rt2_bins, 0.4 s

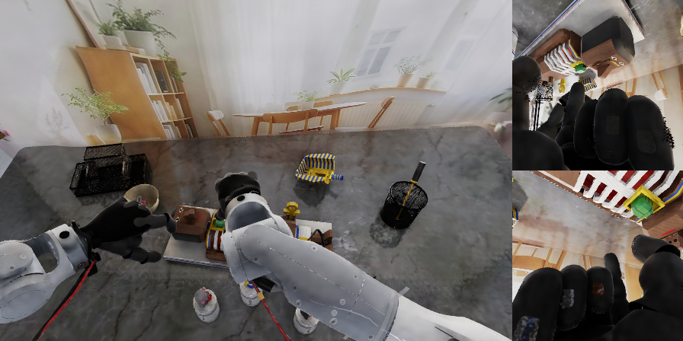R 494 57 143, 19 48 -85, -97 20 -10, 27, tips -14 -133 216, -1 -159 199, -6 -114 116, 1 -118 100, 4 -112 83. L 395 182 151, -13 -56 -82, 94 -34 8, 43, tips -24 141 199, -14 189 192, -14 134 98, -5 130 90, 3 129 80. Camera 93 -19 711, 66 1 -75, -1 -100 -2

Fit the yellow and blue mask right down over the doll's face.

0 149 88 121 135 131 119 175 128 128 128 128 128 128 128 128 128 128 128 128 128 128 128 128 128 128 128 128 128 138 128 128 128 128 128 128 128 128 128 128 128 128 128 128 128
